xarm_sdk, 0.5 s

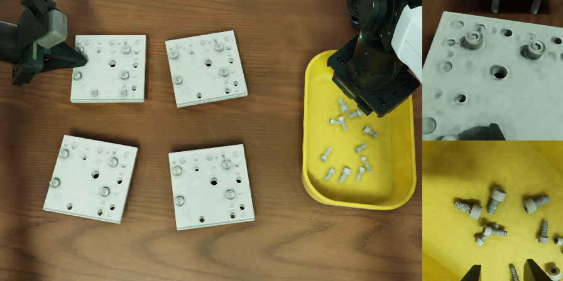R 404 -226 97, 0 -13 -99, -80 -60 7, 23. L 484 205 48, 6 -80 -59, -99 -11 5, 0. Camera 142 4 712, 30 -2 -95, 0 -100 2
right.set_servo_cartesian([404.1, -225.6, 97.1, 175.8, -6.0, -52.6])
right.set_gripper_position(195)
left.set_servo_cartesian([484.2, 205.2, 48.2, 174.8, -53.6, -79.3])
left.set_gripper_position(0)

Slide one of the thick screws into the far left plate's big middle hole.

right.set_servo_cartesian([417.5, -248.6, 72.1, 179.4, 0.5, -69.4])
right.set_gripper_position(205)
left.set_servo_cartesian([477.8, 208.7, 33.6, 172.5, -51.1, -78.0])
